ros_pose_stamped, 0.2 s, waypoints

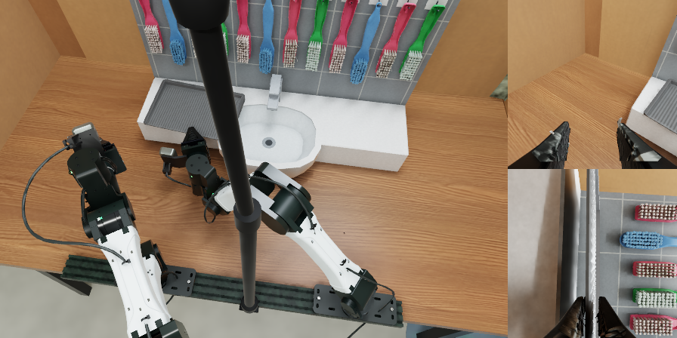R 392 227 128, 93 36 2, -4 4 100, 7. L 215 396 284, 80 55 -26, 57 -82 0, 40. Camera -210 -34 981, 51 7 -86, 13 -99 0
right_pose: {position: {x: 0.3920, y: 0.2271, z: 0.1281}, orientation: {x: 0.380, y: 0.587, z: 0.578, w: 0.420}}
right_gripper: {position: 0.0071}
left_pose: {position: {x: 0.2149, y: 0.3960, z: 0.2843}, orientation: {x: -0.757, y: -0.235, z: -0.582, w: 0.182}}
left_gripper: {position: 0.0397}

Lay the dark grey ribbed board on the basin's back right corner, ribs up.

right_pose: {position: {x: 0.3917, y: 0.2291, z: 0.1341}, orientation: {x: 0.381, y: 0.579, z: 0.591, w: 0.412}}
right_gripper: {position: 0.0000}
left_pose: {position: {x: 0.2152, y: 0.3960, z: 0.2834}, orientation: {x: -0.756, y: -0.238, z: -0.583, w: 0.178}}
left_gripper: {position: 0.0402}
